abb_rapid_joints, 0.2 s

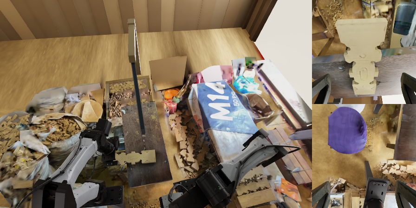R joints 117 64 70 -82 4 16, -78 -86 201, -4 24 -97, 99 17 0, 81. L joints -13 68 42 -60 15 -104, 170 185 71, 1 -26 -97, 100 0 1, 91. Camera -127 2 916, 57 -4 -82, -9 -100 -2
T_ROB_R: MoveAbsJ [116.7,64.4,69.9,-82.2,4.3,16.4], vmax, fine, tool0;
T_ROB_R: g_MoveTo 80.9;
T_ROB_L: MoveAbsJ [-13.4,67.7,42.3,-60.3,14.5,-104.0], vmax, fine, tool0;
T_ROB_L: g_MoveTo 90.8;

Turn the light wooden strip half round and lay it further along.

T_ROB_R: g_MoveTo 81.7;
T_ROB_L: MoveAbsJ [-13.4,67.8,42.4,-61.5,14.7,-103.6], vmax, fine, tool0;
T_ROB_L: g_MoveTo 90.2;
